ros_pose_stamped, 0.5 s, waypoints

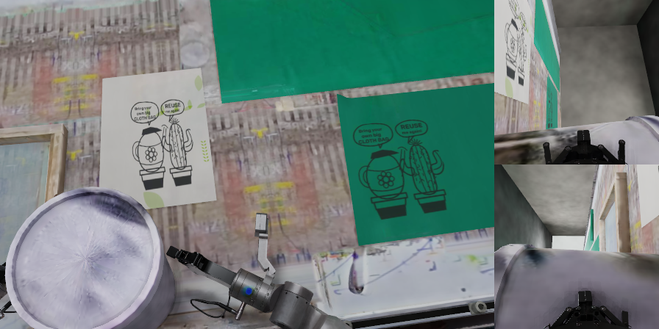R 364 166 169, 54 84 3, 2 3 -100, 0. L 433 389 176, 58 -81 4, -2 3 100, 0. Camera 114 52 1071, 42 -6 -90, -13 -99 0
right_pose: {position: {x: 0.3638, y: 0.1660, z: 0.1695}, orientation: {x: -0.668, y: 0.192, z: -0.203, w: 0.690}}
right_gripper: {position: 0.0000}
left_pose: {position: {x: 0.4334, y: 0.3887, z: 0.1761}, orientation: {x: 0.660, y: 0.212, z: 0.219, w: 0.687}}
left_gripper: {position: 0.0000}

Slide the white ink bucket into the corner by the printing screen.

right_pose: {position: {x: 0.3507, y: 0.1875, z: 0.1727}, orientation: {x: -0.671, y: 0.173, z: -0.177, w: 0.699}}
left_pose: {position: {x: 0.4320, y: 0.4010, z: 0.1764}, orientation: {x: 0.658, y: 0.217, z: 0.224, w: 0.686}}
